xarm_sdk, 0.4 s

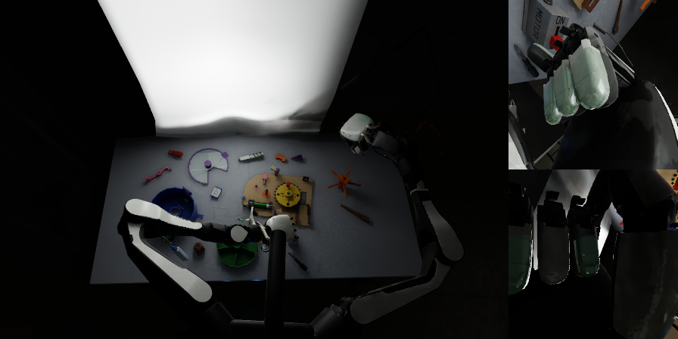R 539 -273 209, -25 34 -91, -82 -57 1, 0, tips 44 82 60, 46 61 67, 19 76 -1, 32 72 -13, 47 73 -29. L 225 -24 69, -23 -13 -97, 38 -93 4, 20, tips 15 -94 65, 20 -50 71, 9 -76 -4, 27 -74 -14, 44 -77 -30. Camera -31 42 1209, 42 2 -91, 5 -100 0
right.set_servo_cartesian([538.7, -272.7, 208.6, 179.6, 25.0, -55.2])
right.set_gripper_position(0)
right.move_thumb(43.7, 81.9, 60.1)
right.move_index(46.4, 61.2, 67.2)
right.move_middle(19.3, 75.9, -1.1)
right.move_ring(32.1, 72.2, -12.9)
right.move_little(46.6, 72.7, -28.6)
left.set_servo_cartesian([225.2, -24.3, 69.4, 177.9, 15.0, 21.6])
left.set_gripper_position(185)
left.move_thumb(15.1, -94.1, 65.3)
left.move_index(19.7, -50.3, 71.0)
left.move_middle(9.0, -75.9, -4.3)
left.move_ring(27.1, -74.1, -14.2)
left.move_little(44.4, -77.1, -29.7)

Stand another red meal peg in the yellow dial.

right.set_servo_cartesian([538.7, -272.7, 208.6, 179.6, 25.0, -55.1])
right.move_thumb(44.1, 82.4, 60.0)
right.move_index(46.3, 61.7, 67.0)
left.set_servo_cartesian([175.4, -29.0, 40.6, 180.4, 12.4, 20.1])
left.set_gripper_position(236)
left.move_thumb(15.2, -93.5, 65.1)
left.move_index(19.7, -50.2, 71.1)
